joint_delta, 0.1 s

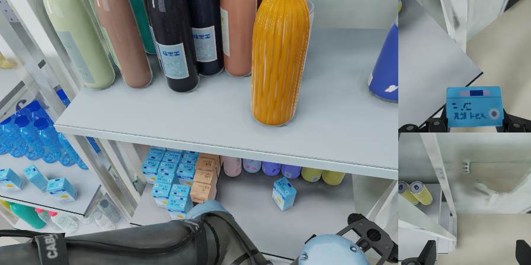R joints -74 -54 -112 -77 83 14, 377 -347 418, 48 -2 -88, -1 -100 2, 88. L joints -132 -93 -132 -22 91 0, 282 -153 114, 30 -28 -91, -67 -74 1, 50. Camera 72 10 757, 61 26 -75, 25 -96 -12

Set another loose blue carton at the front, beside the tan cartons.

L488518498484505489460
